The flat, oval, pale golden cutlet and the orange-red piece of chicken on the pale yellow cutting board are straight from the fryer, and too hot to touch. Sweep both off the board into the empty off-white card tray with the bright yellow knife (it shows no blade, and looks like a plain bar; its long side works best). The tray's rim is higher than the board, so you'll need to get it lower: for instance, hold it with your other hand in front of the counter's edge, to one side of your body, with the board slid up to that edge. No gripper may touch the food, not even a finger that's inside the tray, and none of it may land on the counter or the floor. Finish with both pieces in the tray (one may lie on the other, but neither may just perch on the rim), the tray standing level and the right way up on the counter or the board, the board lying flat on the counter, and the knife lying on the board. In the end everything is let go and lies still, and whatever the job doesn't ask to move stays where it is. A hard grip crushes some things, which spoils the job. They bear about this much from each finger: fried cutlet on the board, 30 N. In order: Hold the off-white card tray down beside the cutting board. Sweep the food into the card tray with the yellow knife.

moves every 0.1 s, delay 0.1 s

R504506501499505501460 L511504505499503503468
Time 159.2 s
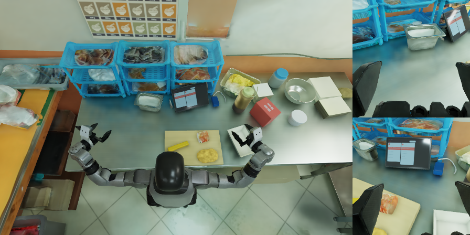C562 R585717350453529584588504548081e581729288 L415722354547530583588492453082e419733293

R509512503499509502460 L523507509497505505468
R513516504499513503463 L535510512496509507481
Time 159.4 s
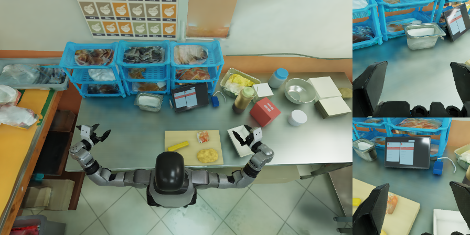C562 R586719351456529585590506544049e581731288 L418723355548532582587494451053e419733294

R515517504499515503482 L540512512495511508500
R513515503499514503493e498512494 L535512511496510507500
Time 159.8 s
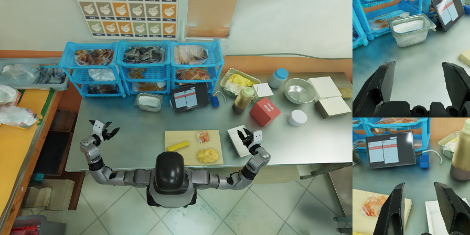C562 R592726352472530591596510526032e580736287 L430727359554541574581499442051e419733296

R511514503500514504500 L538513506495512506500e500492503
R511514502499514503500 L539513503496513505500
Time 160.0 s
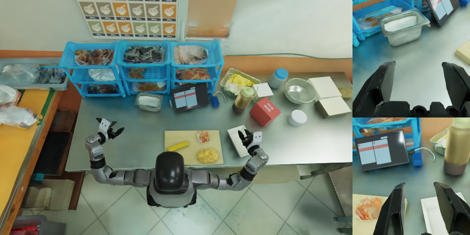C562 R594729352479530593598513517032e580739286 L436730360557546568577500436051e419732297

R512516502499515503500 L540513501497513504500
R512515501498514503500 L538513499496513505500
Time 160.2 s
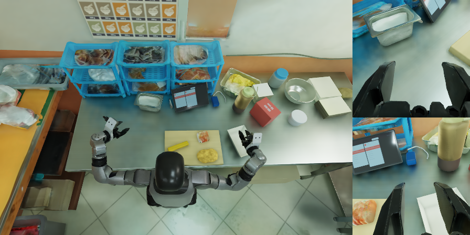C562 R596732353487530594598515509032e579742287 L443732361560549563572501430051e419731298

R512516500498515503500 L538514496496512504500
R513516499498516502500 L538516493496512504500
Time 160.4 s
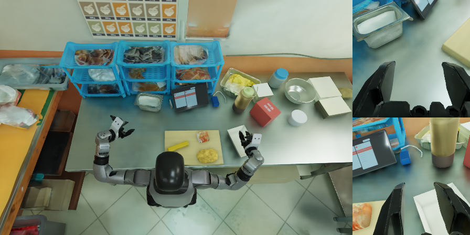C562 R598735353494531595598518501032e578745288 L449735361563553557566502425051e419731299

R512515499499516502500 L537516492497512503500
R512515498498515502500 L536518490497511502500
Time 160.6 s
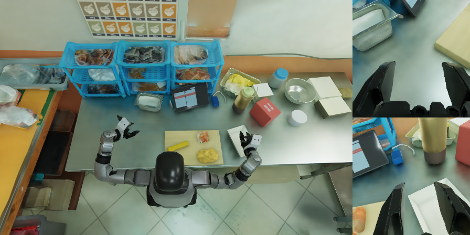C562 R600738353502532595598520491032e576748290 L456738359566556551561502420051e420731300

R512515497498516503500 L536518488497510501500
R512515496498515503500 L536517487497509501500
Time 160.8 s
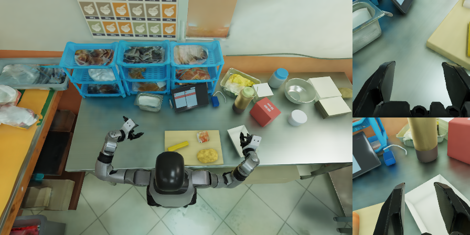C562 R602741352510533594596522482032e575751291 L462741357568557546556501417051e420731301

R511515495498516503500e492512506 L535518486498508501500
R511515494497516502500 L535519485498508501500
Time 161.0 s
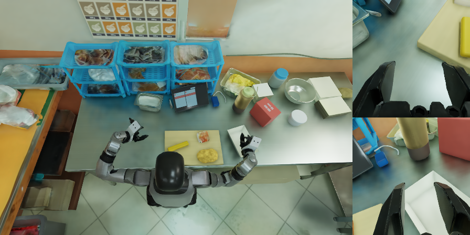C562 R605744351520535591593523470032e574753292 L468744355569559542551501414051e420733302

R506513496498513503500 L534519484498508501500
R504512495499513503500 L534519484498507501500
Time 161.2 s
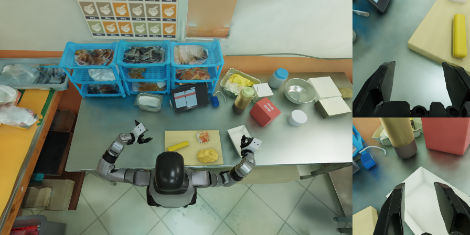C562 R607747350529537588589524461032e572755293 L474748352570560538547501412051e421734304

R503512495500513503500 L534521483498506501500
R503513494499513504500 L533520483498505501500
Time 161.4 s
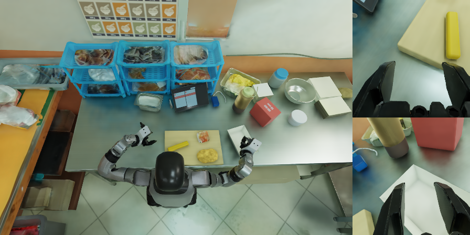C562 R608750348536539585584526453032e571756293 L480751350571561535544501410051e421735306

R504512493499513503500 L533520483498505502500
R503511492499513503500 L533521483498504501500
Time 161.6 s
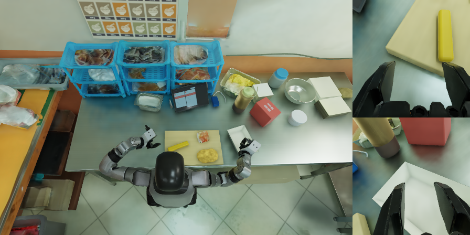C562 R610752347543541581579527445032e569759293 L485754347571563533541502409051e422736309

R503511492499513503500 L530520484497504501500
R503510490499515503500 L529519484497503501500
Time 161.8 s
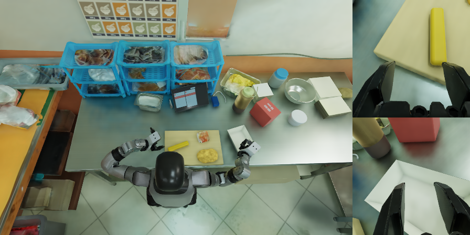C562 R611755344549543576573528437032e567760294 L491758344571564531539501408051e424738313

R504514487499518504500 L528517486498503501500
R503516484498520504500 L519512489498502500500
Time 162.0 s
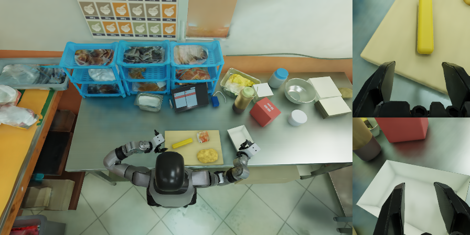C562 R612758342556545569564529429032e565762296 L495761342571564529537501407051e426739316

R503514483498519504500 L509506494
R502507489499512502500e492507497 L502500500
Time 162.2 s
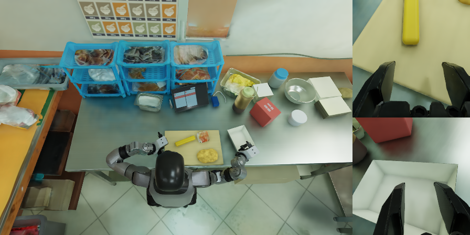C562 R613761338563548561553530421032e562764297 L497763341570565528537500407051e427740317

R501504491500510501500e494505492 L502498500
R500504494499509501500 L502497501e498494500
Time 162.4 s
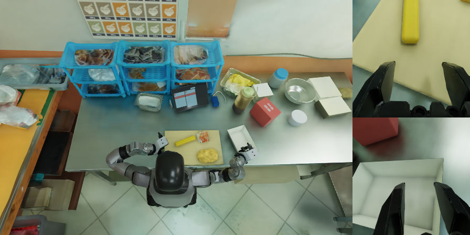C562 R615762335568549555546529416032e560765297 L497763340570565528537500407051e427740317

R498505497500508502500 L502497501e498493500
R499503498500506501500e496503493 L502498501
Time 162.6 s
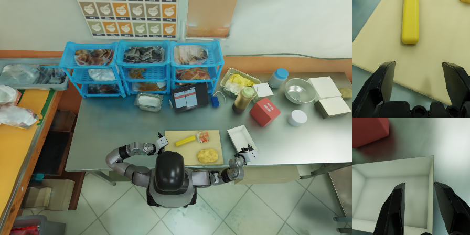C562 R615764333570551550540530413032e560766296 L497763340571565528537500407051e427739317

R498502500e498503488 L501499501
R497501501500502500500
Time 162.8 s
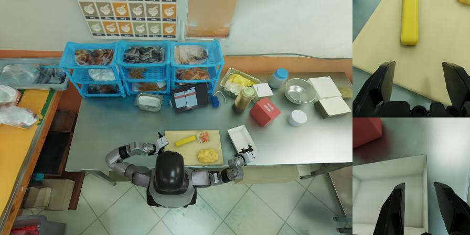C562 R615765331572552546536529411032e559767295 L498763340571565528537500407051e427739317

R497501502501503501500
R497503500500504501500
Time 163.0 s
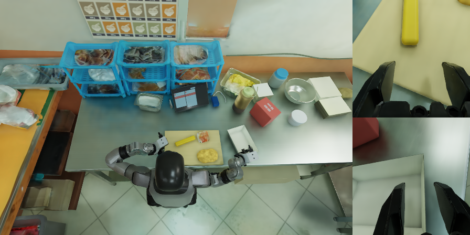C562 R615765331573552544533530410032e559767294 L497763341571565528537500407051e427739317

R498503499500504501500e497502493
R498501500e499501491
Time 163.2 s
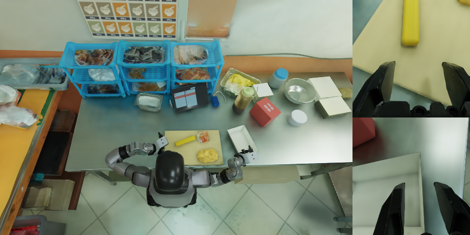C562 R615766330574553542530530409032e558767293 L497763341571564528537500407051e427739317

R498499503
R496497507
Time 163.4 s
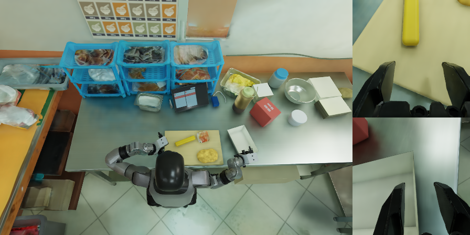C562 R615766329574554540528530409032e558767292 L497763341571564528537500407051e427739317

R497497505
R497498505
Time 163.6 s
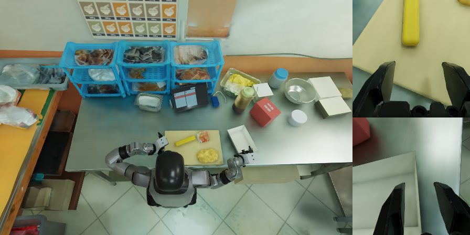C562 R615766330574554540528530409032e558767292 L497763341571564528537500407051e427739317

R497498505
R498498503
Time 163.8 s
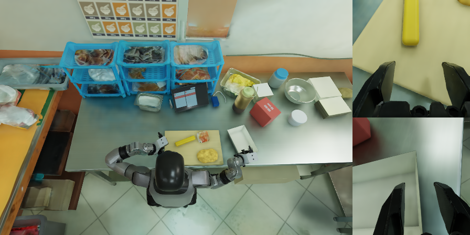C562 R615766330574554541529530409032e558767292 L497763341571565528537500407051e427739317

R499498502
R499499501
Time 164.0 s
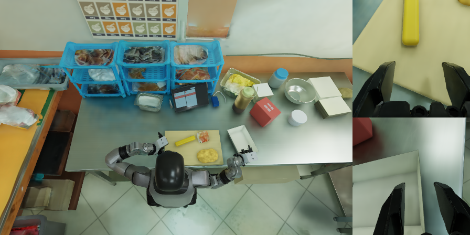C562 R615766331574553542530530409032e558767292 L497763341571565528537500407051e427739317

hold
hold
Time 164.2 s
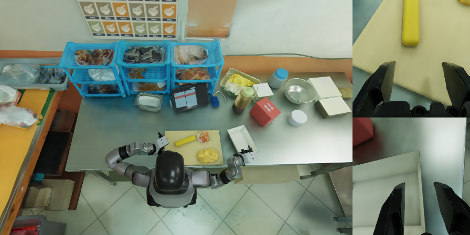C562 R615766331574553542530530409032e558767292 L497763341571565528537500407051e427739317

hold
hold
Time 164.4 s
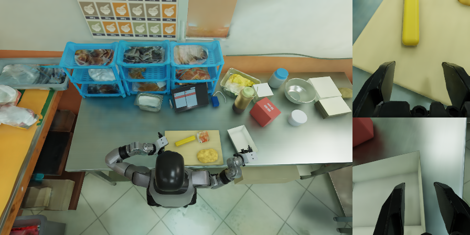C562 R615766331574553542530530409032e558767292 L497763341571565528537500407051e427739317

R501503500 L506502504
R502507500 L511504508
R504512500 L517508513
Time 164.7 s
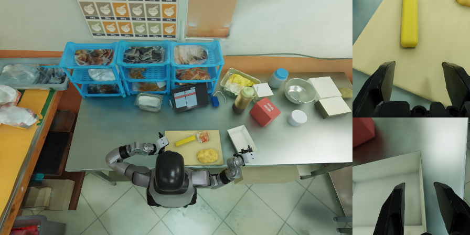C562 R615766332573552544532531410032e558768291 L500762341572563528535501406051e428740319

R505516500 L518512515
R505511500 L513509511
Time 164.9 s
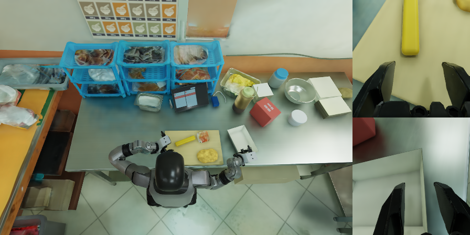C562 R615768332573552544532531410032e557768291 L504764344572563527535500406051e431741323

R504511500 L510510510
R504511501 L510510510
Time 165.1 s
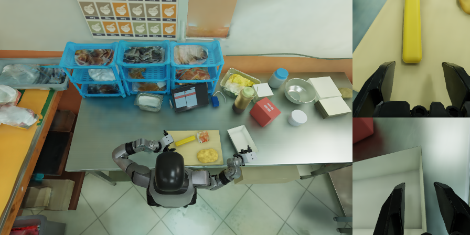C562 R615770332573553544532531410032e557768290 L505765345572564528536500407051e434743325

R504511501 L512508509
R503509501 L509508508
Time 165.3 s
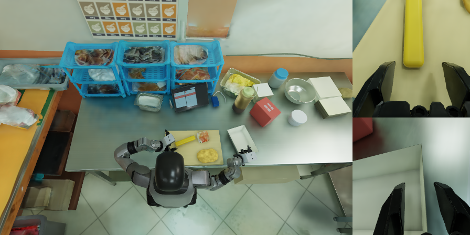C562 R616771333573552544532531410032e556768290 L507767347572564527536500407051e436744326

R502508500 L507508505
R502508499 L507507504
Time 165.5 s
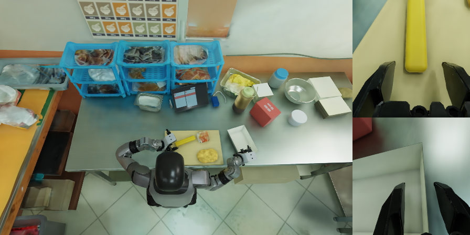C562 R616772334573552544532531410032e556769290 L509768348571565528536500407051e437745327

R502507499 L506506503
R502505498 L506506503
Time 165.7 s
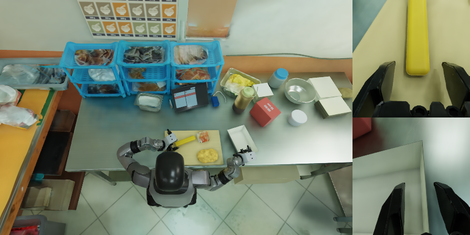C562 R616773334573553544532531410032e556769290 L510770348571565528536501407051e438746328

R501504498 L506506503
R501503498 L506505502
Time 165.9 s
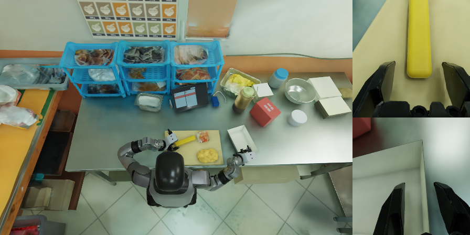C562 R617773334573553544532531410032e556769290 L510771349570565528537501407051e439747328

R501503498 L504503501
R501503497 L503501500
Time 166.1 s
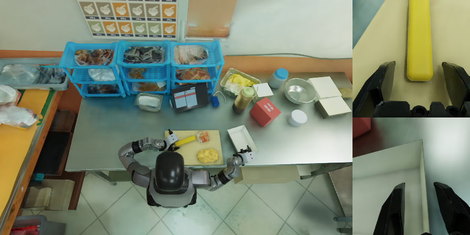C562 R617774334573553543531531410032e556769290 L511772349570565529537501407051e440748328

R501501498 L502500499
L502499499
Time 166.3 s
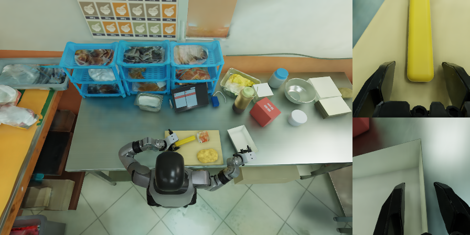C562 R617774334573553543531530410032e556769290 L511772349570565529537501407051e440748328

hold
hold
hold
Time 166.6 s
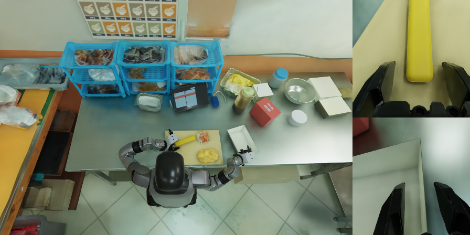C562 R617774333573553543531530410032e556769289 L511772349571565528537501407051e440748328

hold
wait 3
R500500501500501499467 L500500500500499500460
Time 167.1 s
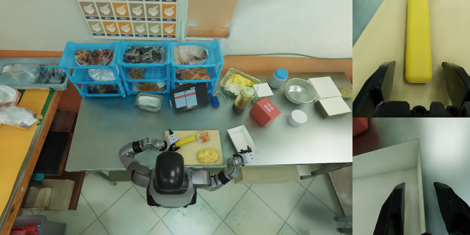C562 R617774333573553542530530410032e556769290 L511772349571565528537501407051e440748328

R500500501500501499467 L500500500500500500460
R500500501501500499481 L500500500500500500464
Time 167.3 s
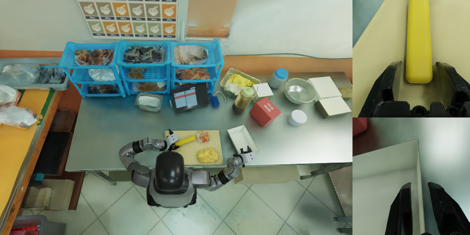C562 R617774333574553542530530409002e556769290 L511772349571565529537501407027e440748328

L500500500500500500474
L500500501500500500474
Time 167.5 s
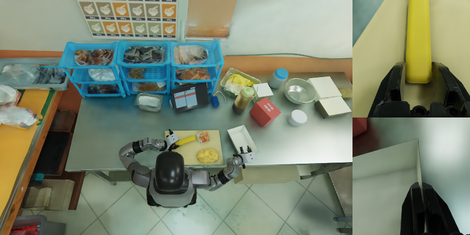C562 R617774333574553542530530410002e555769290 L512772349571565528537500407027e440748328

L500500500500500500474
hold
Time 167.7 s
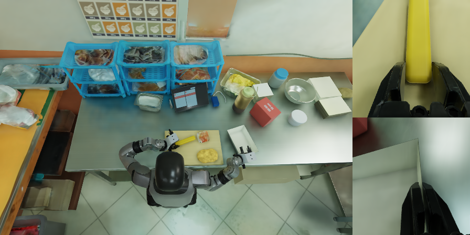C562 R617774333574552542530531410002e555769289 L512772349571565528537500407027e440748328

hold
R500499500 L500499500
R500498500
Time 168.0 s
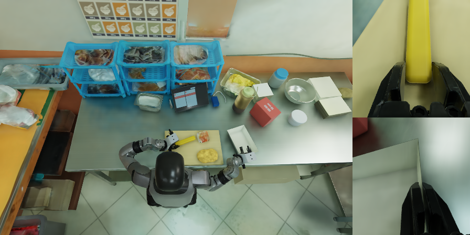C562 R617774333574552542530530410002e555769289 L511772349571565528537500407027e440748328

R500494500500499500498 L500497498
R502489499500498500498 L501495496500502500490
R505484498502493499498 L503493490500506500490
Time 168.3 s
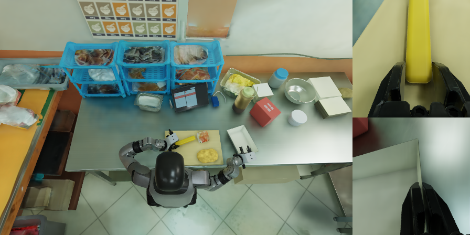C562 R617773333574553542531529409002e556769289 L512771349571565528536500407027e440748328

R508480498504489497498 L504492485500510501490
R511481495506484496498 L507493481500513501490
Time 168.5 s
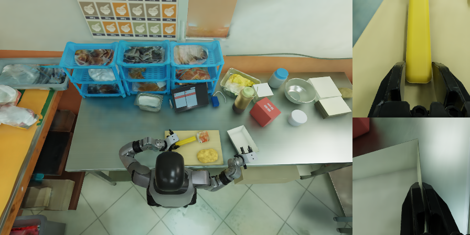C562 R618771332572552546537528411002e559767287 L512770347572565525532500405027e441747329

R512482493507480496498 L510495480500514501490
R512482487507478497498 L515498484500512501490
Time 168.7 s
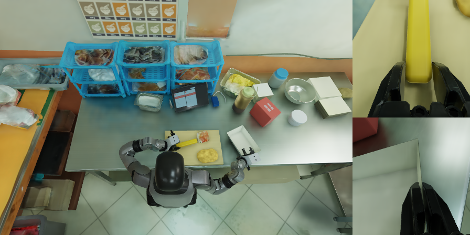C562 R620769330567549555547529417002e562764281 L514768343574565519524500403027e442746330

R511480484507478497498 L519501489500510501490
R508479477507479498498 L524503496499505501490
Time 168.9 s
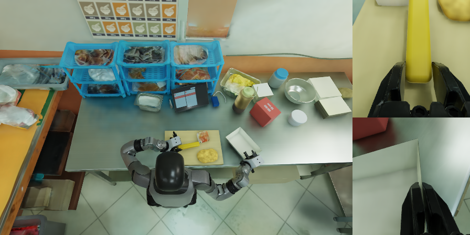C562 R621767328558548566560531426002e564760274 L518767341575565513517501401027e444746332

R505479471506479498498 L526504503
R500479466505479498498 L525505506
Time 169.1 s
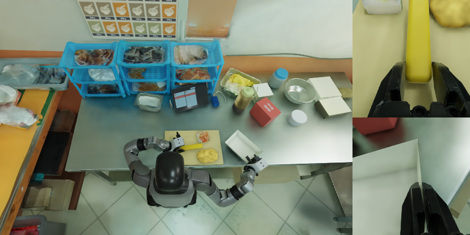C562 R621766322548548574569532435002e565754266 L523767340576564511515500401027e449746334

R496479464504480498498 L522505507
R497481473504486498498 L516504506
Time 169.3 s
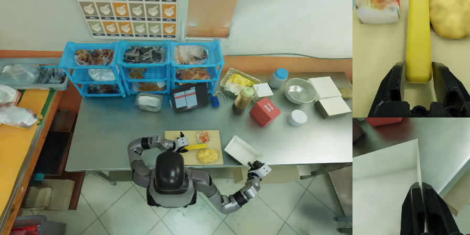C562 R619764316537548580577533445002e565749260 L527768341575565510515499401027e453746335

R493484473504487499498 L512503505
R488487470503486499498 L511502504
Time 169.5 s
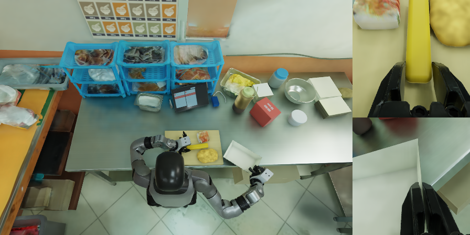C562 R618763312530546583581534452002e564744256 L529769342575566511515499401027e456746336

R487490467501487499498 L511501504
R482497470501487499498 L508500503
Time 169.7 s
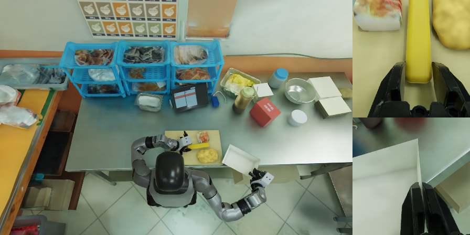C562 R614762307522547586585534460002e563742253 L531769342575566511515499401027e457746337

R477501471501487500498 L503500503
R475504471501487500498 L501500502
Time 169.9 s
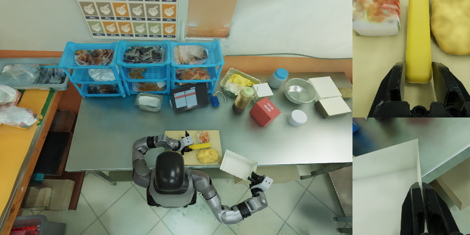C562 R610763302513547587588536467002e561740251 L532769342575566511516499401027e458746337

R473509478501486499498
R472514484501486498498
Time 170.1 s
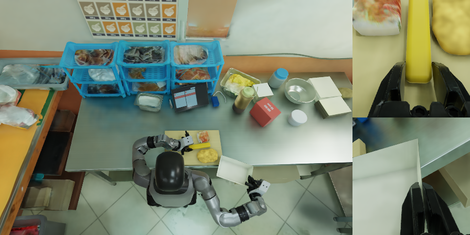C562 R604765299505546589590537476002e558740249 L532769342575566511516499401027e458746337

R471517486501487497498
R472520493502488496498
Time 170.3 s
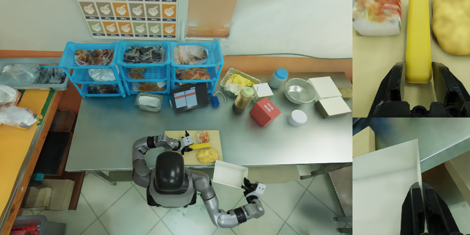C562 R599769297497545589592537484002e555742248 L532769342575566512516500401027e458746337

R474522499502488496498
R476523503502489496498
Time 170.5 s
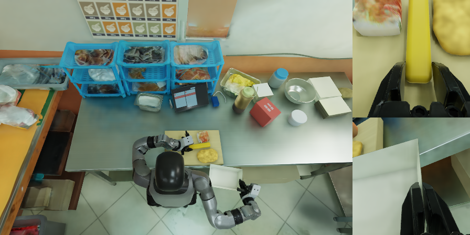C562 R593774298491543590593536492002e553745248 L532769343575566512516500401027e458746337

R479521505502491496498
R483517505502494496498
